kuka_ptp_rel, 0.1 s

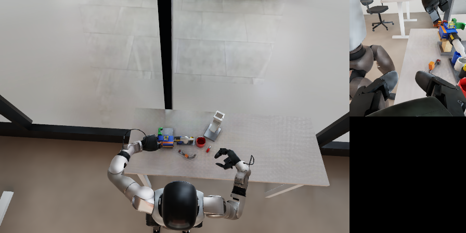R joints -1 -35 -19 -3 0 15 50, 250 -194 160, -14 91 -38, 99 13 -7, 26, tips -12 65 128, -12 100 126, -47 42 59. L joints -56 62 -73 24 62 -29 41, 333 163 109, 38 4 -92, 8 -100 -1, 15, tips 5 72 123, 6 94 129, 45 42 56. Camera -99 14 1254, 48 3 -88, 6 -100 1

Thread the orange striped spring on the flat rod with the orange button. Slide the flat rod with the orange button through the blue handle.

R: GRIP(32.8)
L: PTP_REL {A1 0.34, A2 0.07, A3 0.21, A4 -1.13, A5 -0.33, A6 0.86, A7 -1.03}
L: GRIP(0.0)
